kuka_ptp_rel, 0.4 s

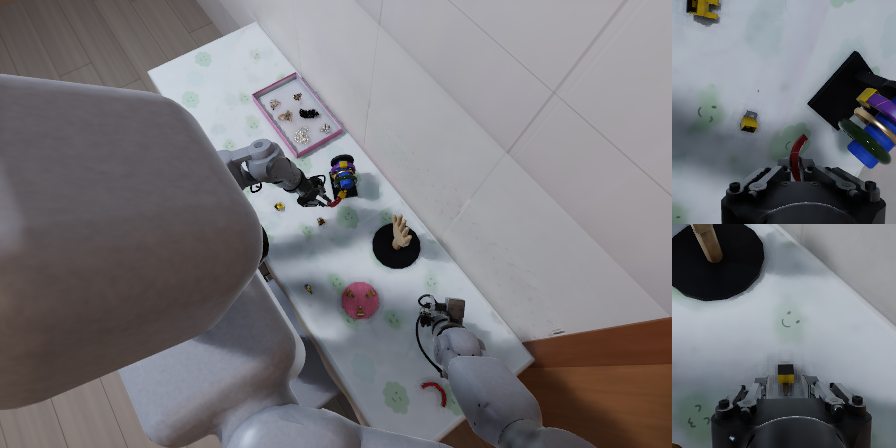R joints 29 45 -118 98 86 -7 6, 430 -183 27, 28 34 -90, 77 -64 0, 36. L joints 83 -55 -31 -121 -145 -29 -62, 355 234 94, 42 -25 -87, 88 33 33, 9. Camera 107 -174 1105, 21 31 -93, 83 -56 0

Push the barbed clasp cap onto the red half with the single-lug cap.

R: PTP_REL {A1 -1.32, A2 1.04, A3 0.48, A4 -1.31, A5 0.31, A6 0.49, A7 0.08}
R: GRIP(36.0)
L: GRIP(0.0)
